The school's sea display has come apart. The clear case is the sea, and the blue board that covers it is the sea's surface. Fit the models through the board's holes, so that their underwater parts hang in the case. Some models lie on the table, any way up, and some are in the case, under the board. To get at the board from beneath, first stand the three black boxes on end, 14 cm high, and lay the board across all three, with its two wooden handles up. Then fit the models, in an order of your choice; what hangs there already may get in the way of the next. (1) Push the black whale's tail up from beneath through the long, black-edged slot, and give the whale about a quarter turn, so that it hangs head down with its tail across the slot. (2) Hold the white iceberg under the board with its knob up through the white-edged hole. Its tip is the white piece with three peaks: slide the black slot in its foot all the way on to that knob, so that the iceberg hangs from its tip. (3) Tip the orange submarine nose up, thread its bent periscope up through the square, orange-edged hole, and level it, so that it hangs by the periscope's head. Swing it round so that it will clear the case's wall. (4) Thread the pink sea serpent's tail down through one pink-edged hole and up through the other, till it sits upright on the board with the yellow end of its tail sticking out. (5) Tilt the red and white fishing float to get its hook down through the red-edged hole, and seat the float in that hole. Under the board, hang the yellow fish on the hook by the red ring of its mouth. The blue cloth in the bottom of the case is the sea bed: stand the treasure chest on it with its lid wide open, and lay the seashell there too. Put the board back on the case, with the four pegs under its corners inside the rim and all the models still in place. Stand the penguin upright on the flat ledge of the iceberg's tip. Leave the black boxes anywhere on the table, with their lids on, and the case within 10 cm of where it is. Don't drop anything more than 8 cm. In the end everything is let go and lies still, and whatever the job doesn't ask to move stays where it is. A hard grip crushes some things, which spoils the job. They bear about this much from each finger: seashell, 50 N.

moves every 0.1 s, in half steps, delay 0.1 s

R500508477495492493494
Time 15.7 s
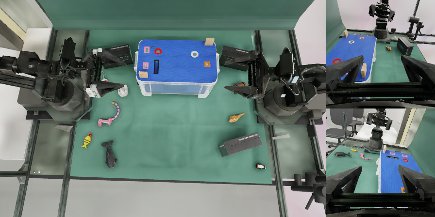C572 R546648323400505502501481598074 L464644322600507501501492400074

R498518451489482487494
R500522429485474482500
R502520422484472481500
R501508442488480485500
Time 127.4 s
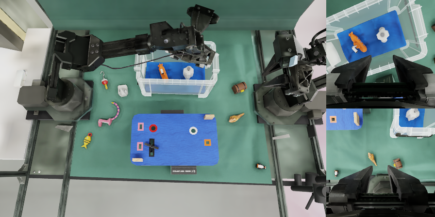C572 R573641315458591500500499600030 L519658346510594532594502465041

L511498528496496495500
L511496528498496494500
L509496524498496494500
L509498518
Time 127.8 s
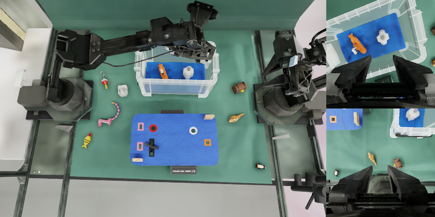C572 R573641315458591500500499600030 L520658348510595531595500467041

L510498513
L511496511
L509498512
L506498510
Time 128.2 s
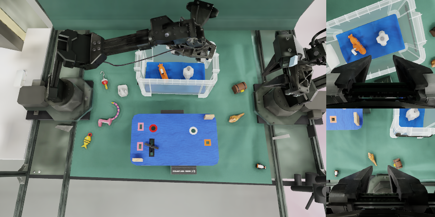C572 R573641315458591500500499600030 L520657349511595530595499468041

L503498507
hold
hold
hold
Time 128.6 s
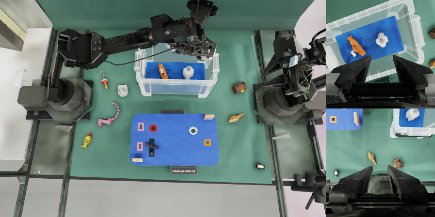C572 R573641315458591500500499600030 L521657350512595530595498468041

hold
L504522505500500500485
L508542510497502499485
L508566516496500500492
L503572518
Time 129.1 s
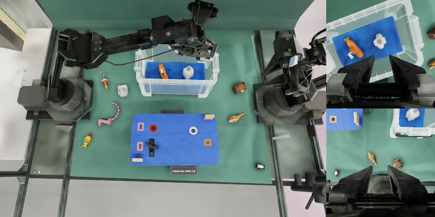C572 R573641315458591500500499600030 L523662351514595529594496467027

L500564517496498501500
L497554510
L497534503
L495532504497498503500
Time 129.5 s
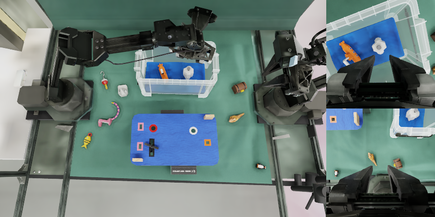C572 R573641315458591500500499600030 L524670353515595528594495466027

L493532505
L493534505
L493532505
L493528503497498503500
